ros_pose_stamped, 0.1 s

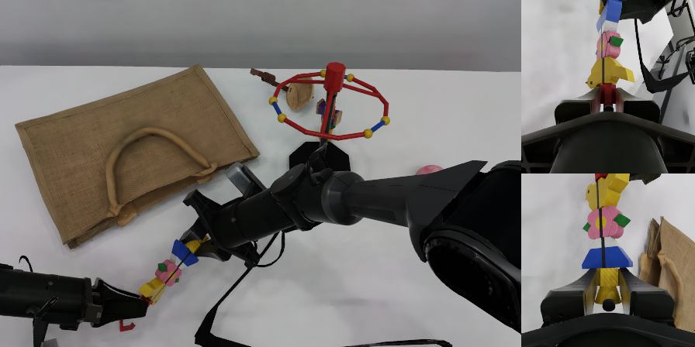R 272 126 81, 1 71 -70, 42 63 65, 23. L 174 202 71, 6 -84 -54, -44 -51 74, 17. Camera 4 1 698, 54 4 -84, 3 -100 -2
right_pose: {position: {x: 0.2718, y: 0.1259, z: 0.0805}, orientation: {x: -0.203, y: -0.899, z: -0.380, w: 0.078}}
right_gripper: {position: 0.0226}
left_pose: {position: {x: 0.1735, y: 0.2020, z: 0.0710}, orientation: {x: 0.857, y: -0.185, z: 0.137, w: 0.461}}
left_gripper: {position: 0.0175}

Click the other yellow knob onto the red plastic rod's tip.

right_pose: {position: {x: 0.2708, y: 0.1264, z: 0.0804}, orientation: {x: -0.202, y: -0.899, z: -0.379, w: 0.080}}
right_gripper: {position: 0.0000}
left_pose: {position: {x: 0.1792, y: 0.2009, z: 0.0752}, orientation: {x: 0.854, y: -0.177, z: 0.148, w: 0.467}}
left_gripper: {position: 0.0000}
